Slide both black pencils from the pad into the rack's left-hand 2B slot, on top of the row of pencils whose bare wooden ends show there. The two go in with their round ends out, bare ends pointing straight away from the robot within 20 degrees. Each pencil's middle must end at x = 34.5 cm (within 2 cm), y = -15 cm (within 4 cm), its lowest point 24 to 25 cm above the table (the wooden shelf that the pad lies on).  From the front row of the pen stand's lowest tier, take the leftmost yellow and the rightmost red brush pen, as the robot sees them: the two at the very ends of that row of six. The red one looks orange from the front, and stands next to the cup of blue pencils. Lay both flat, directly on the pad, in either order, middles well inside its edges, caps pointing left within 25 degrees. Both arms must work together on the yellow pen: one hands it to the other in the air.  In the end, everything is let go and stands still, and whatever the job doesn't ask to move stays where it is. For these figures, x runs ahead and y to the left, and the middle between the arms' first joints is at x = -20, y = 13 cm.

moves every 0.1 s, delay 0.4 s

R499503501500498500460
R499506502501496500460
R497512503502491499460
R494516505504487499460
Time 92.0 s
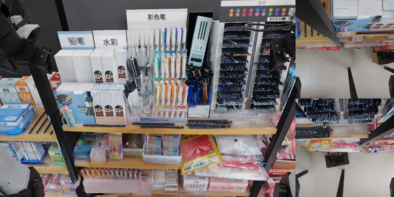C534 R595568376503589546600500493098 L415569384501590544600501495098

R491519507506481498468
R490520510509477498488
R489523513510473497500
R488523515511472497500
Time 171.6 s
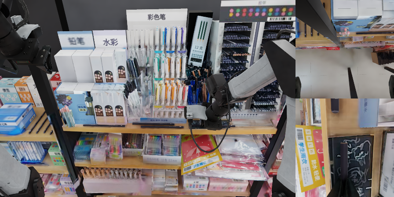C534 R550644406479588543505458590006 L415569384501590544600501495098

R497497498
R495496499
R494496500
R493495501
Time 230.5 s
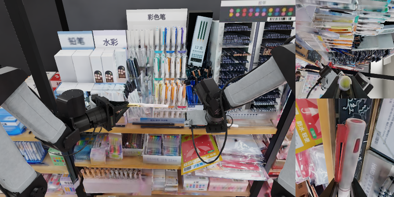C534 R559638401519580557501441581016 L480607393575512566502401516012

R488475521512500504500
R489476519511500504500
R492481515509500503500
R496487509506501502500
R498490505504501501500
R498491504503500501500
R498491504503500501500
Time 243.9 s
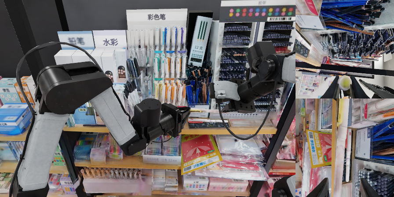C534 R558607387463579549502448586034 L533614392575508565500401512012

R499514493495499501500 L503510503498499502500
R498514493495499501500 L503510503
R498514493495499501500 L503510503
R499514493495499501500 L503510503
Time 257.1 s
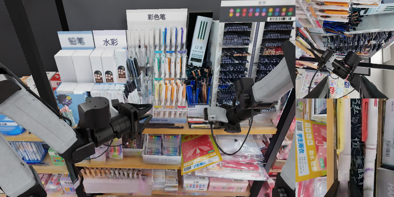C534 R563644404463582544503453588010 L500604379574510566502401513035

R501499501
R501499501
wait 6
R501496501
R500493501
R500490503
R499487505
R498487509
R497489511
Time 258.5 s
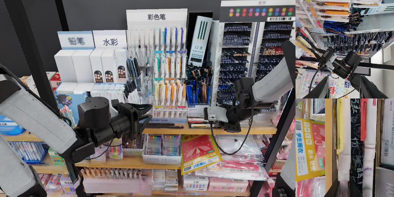C534 R563644405463582545503453588010 L500604379575510566502401513035

R497490513
R498494513503500501500
R498498514504500501500
R498498514505500501500
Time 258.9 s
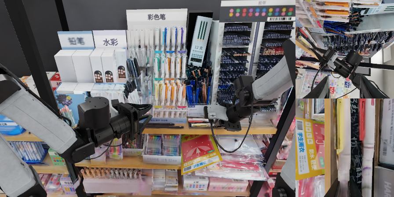C534 R563643405464583542503456590010 L500604379575510566502401513035

R497498514506500501500
R498497514506500500500
R498497514506500500500
R498497514506500500500
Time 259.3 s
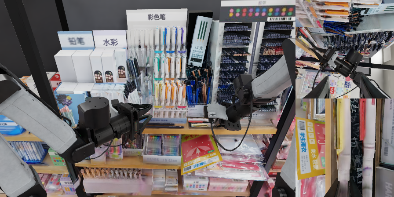C534 R563644405463584540503458591010 L500604379575510566502401513035

R498497514506500500500
R498497514506500500500
R498497514506500500500
R498496514506500500500
R498497514506500500500
R498496514506500500500
R499496514506500500500
R499496514506500500500
R499496514506500500500
R498496514506500500500
R499496514506500500500
R499492513506500500500
R499489512506500500500
R499485512506500500500
R499481511506500500500
R499478512506500500500
R499476513507500500500
R499476513507500500500
R499477513507500500500
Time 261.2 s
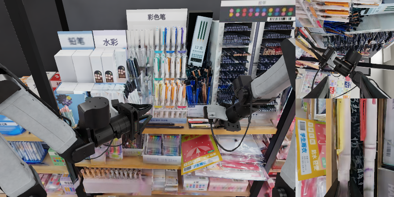C534 R563644405463584540503458591010 L500604379575510566502401513035

R499478513508500500500
R499478513508500500500
R499479513508500500500
R499479513508500500500
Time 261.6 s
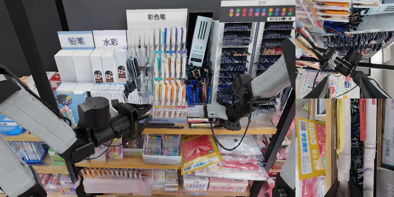C534 R563643405463584539503459591010 L500604379575510566502401513035

R499479513508500500500
R498479513508500500500
R498479513508500500500
R499481513508500500500
R499483512507500500500
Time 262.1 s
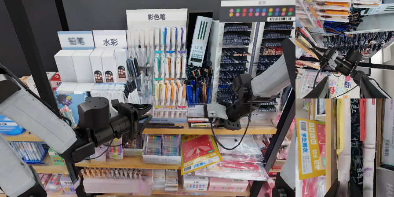C534 R563643405463584539503459591010 L500604379575510566502401513035

R499485512507500500500
R499485512507500500500
R499485512507500500500
R499485512507500500500
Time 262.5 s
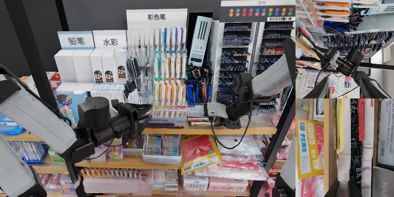C534 R563642405463584540503458591010 L500604379575510566502401513035

R499485512507500500500
R499486512506500500500
R499489511506500500500
R499491510505500500500
R500493510505501500500
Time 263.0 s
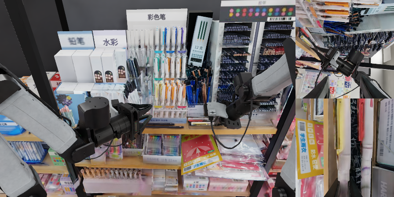C534 R563641406463584541503458591010 L500604379575510566502401513035

R500494510504501500500
R500494509504500500500
R500495509504500500500
R500495509504500500500
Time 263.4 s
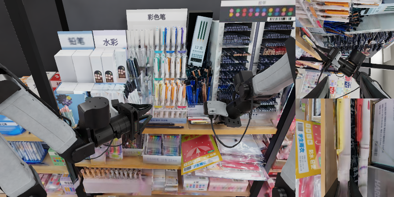C534 R563640406463583542503456590010 L500604379575510566502401513035

R500495509504500500500
R500495509504500500500
R500495509504500500500
R500495509504500500500
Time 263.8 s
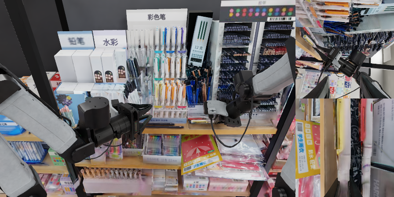C534 R563639406463583542503456590010 L500604379575510566502401513035

R500495509504500500500
R500495509504500500500
R500495509504500500500
R500495509504500500500
R500497508504500500500
R500498508504500500500
R500500507504500500500
R500503506504500500500
R500505506504500500500
R500508505504500500500
R500510503504500500500
R499511502504500500500
R500512502504500500500
R500513501503500500500
R500513499
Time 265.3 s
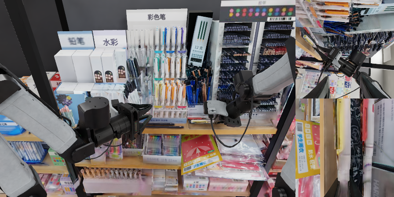C534 R563640406463583542503456590010 L500604379575510566502401513035

R500513498
R500512495
R500511493
R499510490
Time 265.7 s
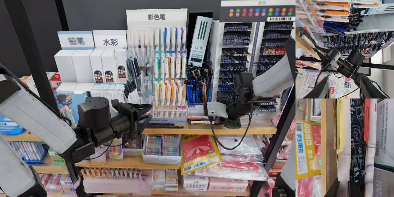C534 R563641406463582543503455589010 L500604379575510566502401513035

R500508488
R499507485
R499507485
R499508482497500500500
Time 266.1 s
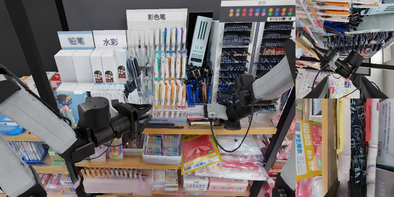C534 R562642405463581545503452588010 L500604379575510566502401513035

R500510479495501500500
R500512479494501500500
R500514478492500500500
R499521472488500501500
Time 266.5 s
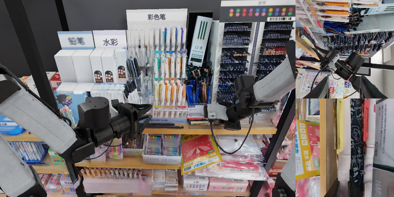C534 R562640406463579549503448586010 L500604379575510566502401513035

R498525469486500501500
R499526468486500501500
R499526468485500501500
R499527467485500501500
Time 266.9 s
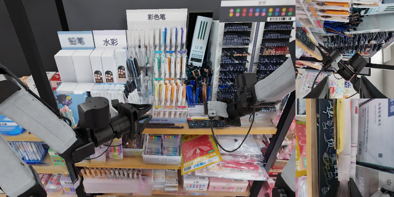C534 R563637408464576555503442582010 L500604379575510566502401513035

R499527466485500501500
R499527466485500501500
R499527466485500501500
R499527466484500501500
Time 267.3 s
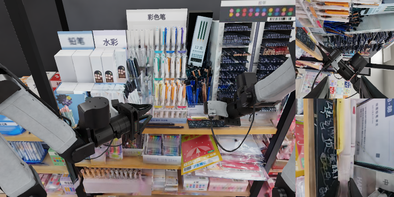C534 R563636409464575556503441581010 L500604379575510566502401513035

R499527466484500501500
R498524469485500501500
R498522472487500501500
R499522472487500501500
R499521473487500501500
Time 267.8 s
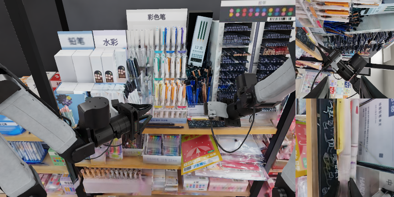C534 R563638407464576554503443582010 L500604379575510566502401513035

R498520474487500501500
R499520474487500501500
R499520474487500501500
R499520474487500501500
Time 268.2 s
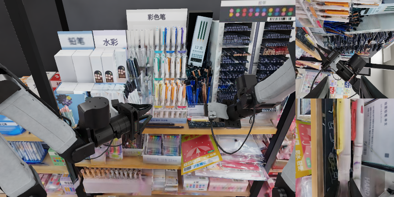C534 R563638407464576554503443582010 L500604379575510566502401513035

R499520474487500501500
R498520474487500501500
R499519476488500501500
R499515480490500501500
R499512484492500501500
R499511485493500501500
R498511485493499501500
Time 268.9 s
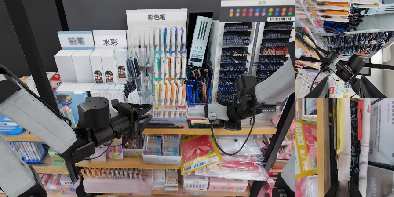C534 R563640404464578551504447585010 L500604379575510566502401513035

R498511486493499501500
R498510487493499501500
R498510487493499501500
R499510487493499501500
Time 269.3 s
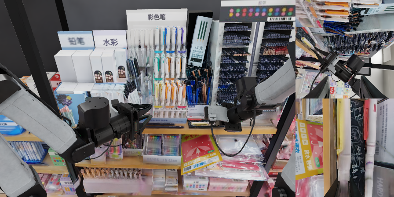C534 R563641404464579550504448585010 L500604379575510566502401513035

R499510487493499501500
R498509487494499501500
R498509488494499501500
R498509488494499501500
R499509488494499501500
R499509488494499501500
R498509488494499501500
R498506489494499501500
R498503490494499501500
R498497493494499501500
R498489496494499501500
R498485502496499501500
R498486505497499501500
R497494505496499502500
R497500504495499502500
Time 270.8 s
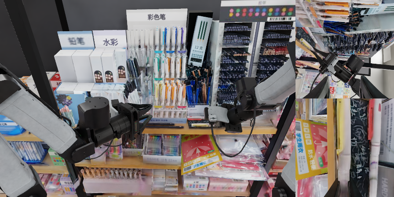C534 R563640403464580548504450586010 L500604379575510566502401513035

R497505501495499502500
R497511499494498503500
R497516498493498503500
R497514498494498503500
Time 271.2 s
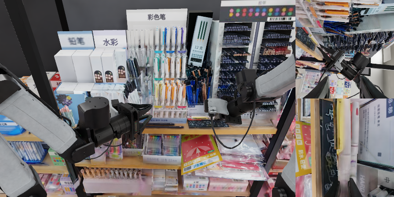C534 R563634408464578551504446584010 L500604379575510566502401513035

R497514498495498502500
R497514496496498502500
R497515496496499502500
R498515496496499502500
